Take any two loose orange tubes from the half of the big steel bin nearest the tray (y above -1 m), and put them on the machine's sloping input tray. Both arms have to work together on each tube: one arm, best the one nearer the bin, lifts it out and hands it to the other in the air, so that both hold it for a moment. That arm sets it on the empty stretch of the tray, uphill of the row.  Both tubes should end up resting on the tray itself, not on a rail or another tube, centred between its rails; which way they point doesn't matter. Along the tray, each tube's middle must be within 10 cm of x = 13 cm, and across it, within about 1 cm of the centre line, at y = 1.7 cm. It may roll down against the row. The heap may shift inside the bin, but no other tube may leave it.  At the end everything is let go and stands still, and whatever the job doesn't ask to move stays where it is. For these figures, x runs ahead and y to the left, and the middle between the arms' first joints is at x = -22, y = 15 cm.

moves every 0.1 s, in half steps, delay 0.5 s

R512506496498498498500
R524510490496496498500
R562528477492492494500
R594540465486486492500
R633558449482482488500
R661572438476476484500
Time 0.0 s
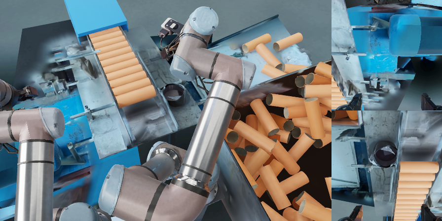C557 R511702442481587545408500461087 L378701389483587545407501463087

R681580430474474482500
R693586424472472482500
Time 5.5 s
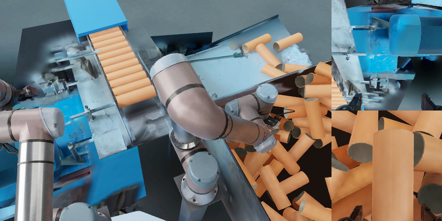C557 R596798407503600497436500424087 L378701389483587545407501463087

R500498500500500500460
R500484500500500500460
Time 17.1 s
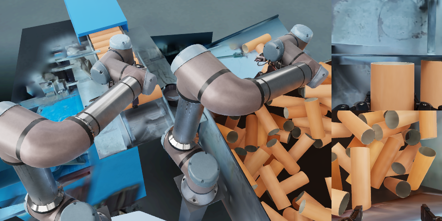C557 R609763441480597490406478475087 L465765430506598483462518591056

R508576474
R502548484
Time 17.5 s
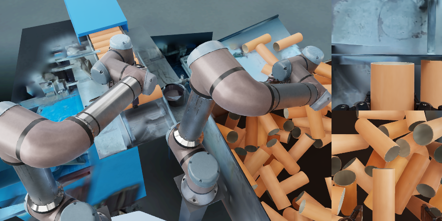C557 R624780430484598490406482473087 L465765430506598483462518591056

R500508496
hold
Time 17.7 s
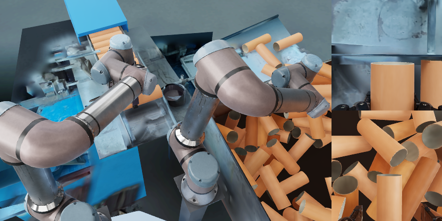C557 R626787427485598489406483472087 L465765430506598483462518591056

hold
R500496500
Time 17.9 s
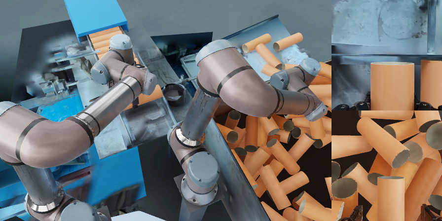C557 R626790426486598489406483472087 L465765430506598483462518591056

R500496502
R500496502
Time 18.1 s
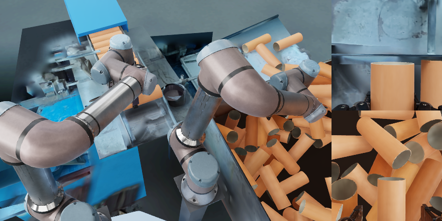C557 R626791426486598489406483472087 L465765430506598483462518591056

R500496502
R502496502
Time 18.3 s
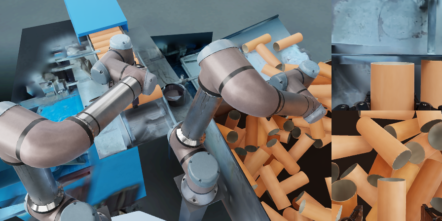C557 R626792426486598489406483472087 L465765430506598483462518591056

R500496502
hold
hold
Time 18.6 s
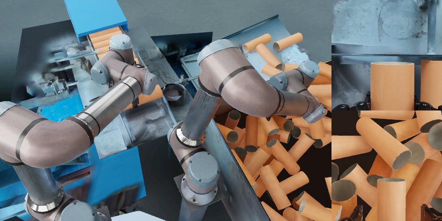C557 R626792426486598488406483472087 L465765430506598483462518591056

hold
hold
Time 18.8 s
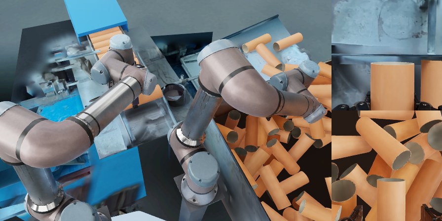C557 R626792426485598488406483472087 L465765430506598483462518591056

hold
hold
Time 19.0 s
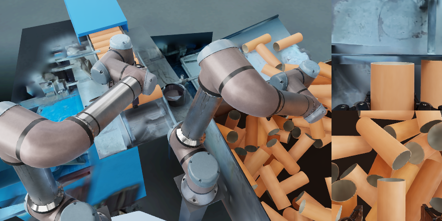C557 R626792426485598488406483472087 L465765430506598483462518591056

R498518498 L496512506
R494532494 L494522512
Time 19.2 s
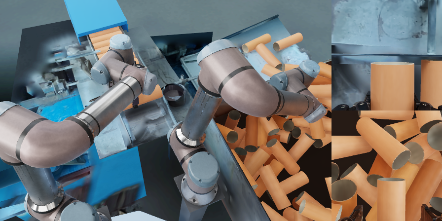C557 R626791426486598489406483472087 L465765430506598483462518591056

R490554492 L494546512
R486574488 L496566510
R484582488 L498582502
R484584488 L502592494
R486578488 L502586490
R488570490 L504578488
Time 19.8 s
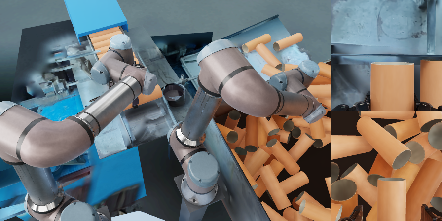C557 R626792426486598489406483472087 L465766431506598484462518591056

R492552492500500502460 L504562490
R494534494500500502460 L504548492
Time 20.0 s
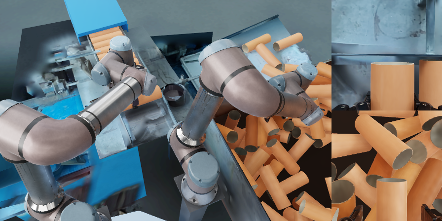C557 R625796425486598489406483472087 L465769431506598484462518591056

R496520496500500502460 L504534494500500500517
R498510496 L502522494500500500517
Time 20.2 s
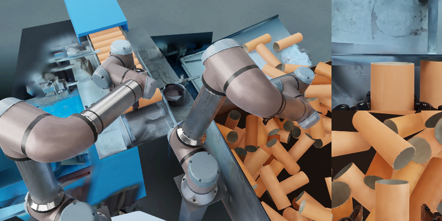C557 R625801425486598489406483472087 L465775431506598484462518591056

R498506498500500500460 L502514496500500500517
R498504498500500500460 L502510496500500500517
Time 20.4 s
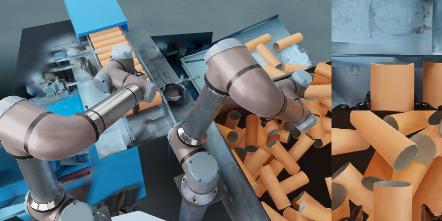C557 R624805424486598489406483472087 L465779431506598484462518591056

R498502498500500500460 L500490500500500500517
R498502498500500502460 L500474502
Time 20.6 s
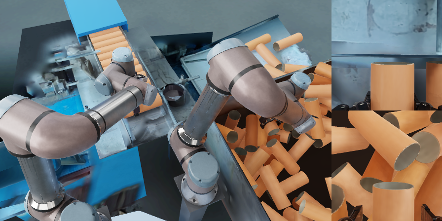C557 R624808424486598489406483472083 L465782430506598484462518591056

R498488498498500502460 L498432510
R500474498 L494394516
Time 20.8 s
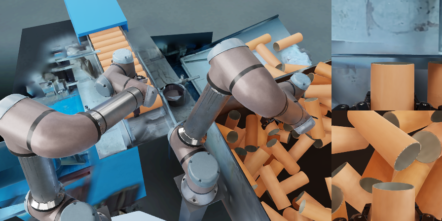C557 R624808424486598489406483472060 L465784430506598484462517591056

R504438502 L498354530496486494500
R510402506 L502326538492472488500
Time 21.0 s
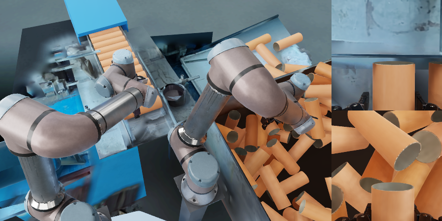C557 R624808424486598489406483472057 L465784430506598484462517591071

R510364506 L515320550484446478514
R510336506 L527322556478426468514
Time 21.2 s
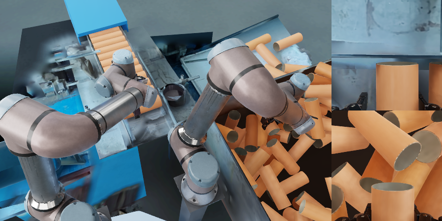C557 R624808424486598489406483472057 L465783430506598484462518591073

R506314504 L537330562472410462514
R504298504 L543340566468400458514
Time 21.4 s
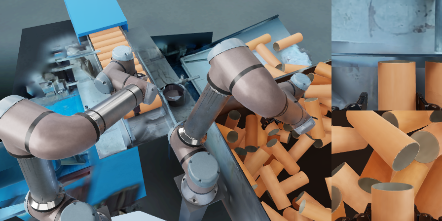C557 R623808424485598489406482472057 L465778431506598483462518591073

R502300502 L545344568466394456508
R500306500 L547346570464392454500
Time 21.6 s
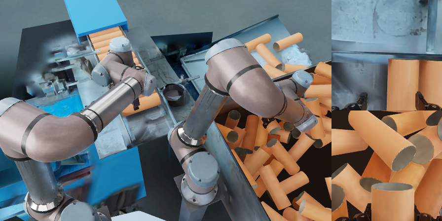C557 R624803424485598488406482472057 L465768433509598482458520589073

R498340500 L543354568466396456500
R498372500 L541362566468402458500
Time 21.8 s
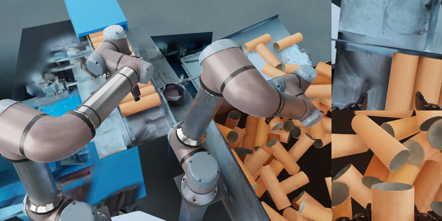C557 R624794424485598488406482472057 L467757436517597481448526581076

R498414500 L533388554474420466500
R498448500 L526412542480438472500
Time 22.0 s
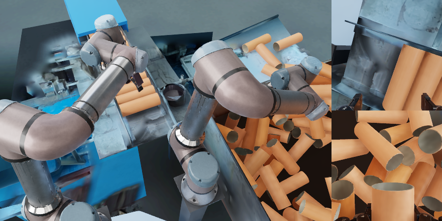C557 R625782424485598488406482472057 L469748440530593480435535567087

R500470500 L516440526486460482500
R500484500 L510460516492476488500
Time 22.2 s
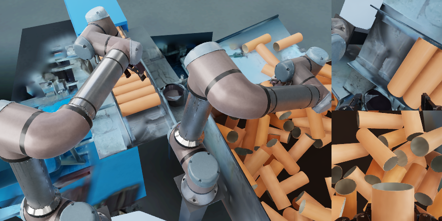C557 R625771425485598488406482472057 L472739444543588482426546548087

R500490500 L504478508496488494500
R500492500 L502486504498494496500
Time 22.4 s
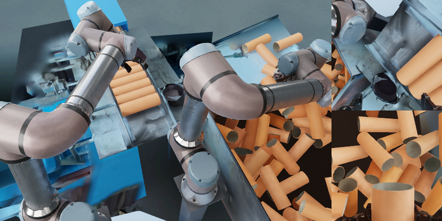C557 R625763424485598488406482472057 L475731449554583486422555529087

R500494500 L500492502
R500496500 L500494502
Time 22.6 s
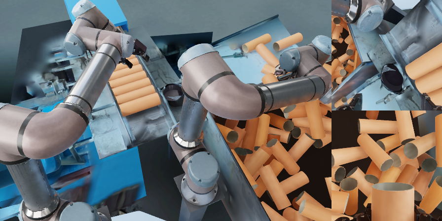C557 R625759424485598488406482472057 L477725451561579491422561515087

L500494500
hold
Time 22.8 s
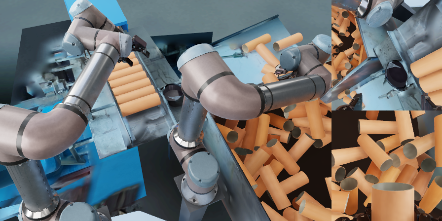C557 R625758424485598488406482472057 L478723453563577493423564509087

hold
hold
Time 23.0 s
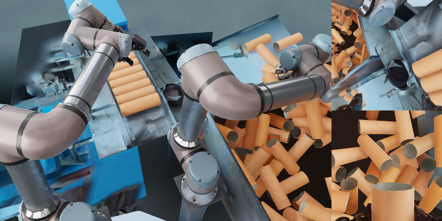C557 R625758424485598488406482472057 L478722453564577493424564507087

hold
hold
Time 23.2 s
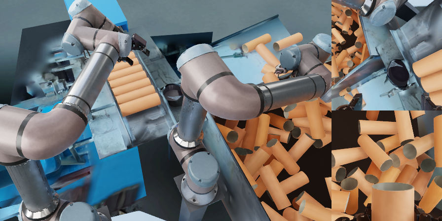C557 R625757424485598488406482472057 L478722453564576493424565507087

hold
R488498508500502502490
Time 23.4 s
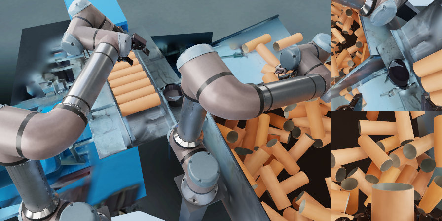C557 R625757424485598488406482472057 L478721453565576493424565507087

R476494516
R440482537500506508490
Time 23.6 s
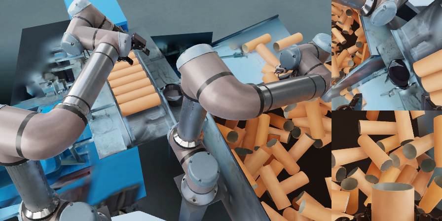C557 R625757424485598488406482472057 L478721453565576493424565507087

R407472557502508512490
R369460579502512518490
R341452594502514522490
R317448598500516524490
R301448598500516526490
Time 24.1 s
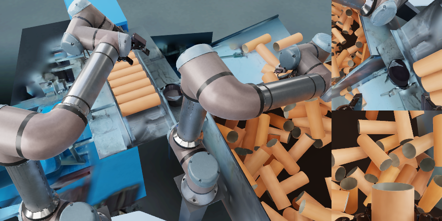C557 R623757425485598488406482472057 L478721453565576493424565507087

R289452590500518528490
R281458582500518528490
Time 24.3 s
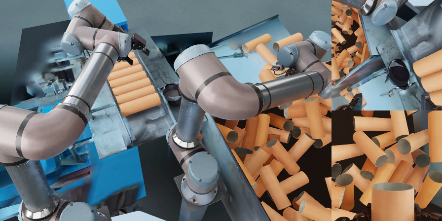C557 R619756428482598489406480474057 L478721453564576493424565507087

R273464568500518528490
R269470558500518530490
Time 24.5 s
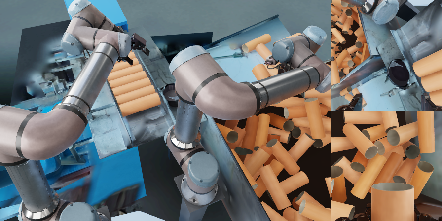C557 R610753434478597490406476476057 L478721453564576493424565507087

R264480542500518530490
R262486530500520530490
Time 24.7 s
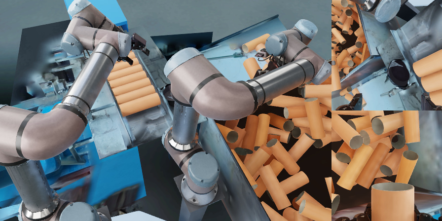C557 R598750440472596491407471479057 L478721453564576493424565507087

R260490514500520530490 L502504502
R260492502498520530490 L504506502
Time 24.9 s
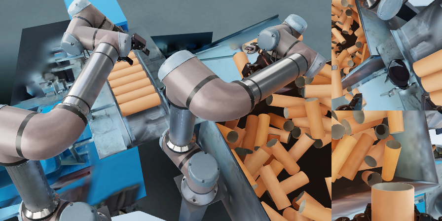C557 R585748445467594492408466483057 L478721453564576493424565507087

R260494486498520532490 L512514502
R260494472498520532490 L518522502
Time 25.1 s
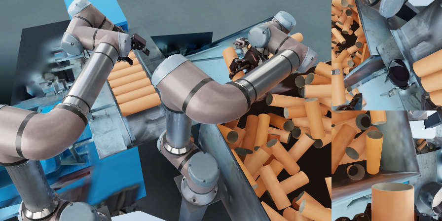C557 R572746449461592493409460486057 L478721453564576493424565507087

R264496456500520532490 L526532502
R267496444500520532490 L532540502
